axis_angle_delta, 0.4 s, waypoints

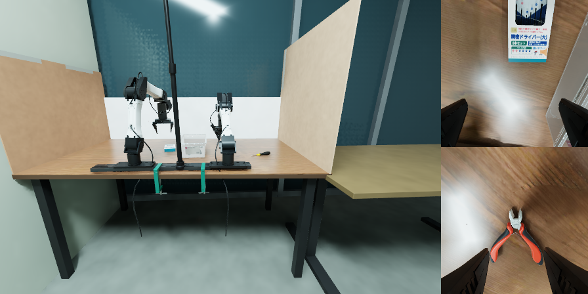R 452 -226 74, -3 0 -100, 68 -73 -2, 56. L 331 180 151, 6 1 -100, 24 -97 0, 91. Camera -893 -193 369, 97 -2 -26, -2 -100 0

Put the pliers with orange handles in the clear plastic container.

right position: -0.8 0.0 -6.3; rotation: -0.45 0.08 -0.89 1.2; gripper: 5.6
left position: 0.0 0.0 0.0; gripper: 9.2
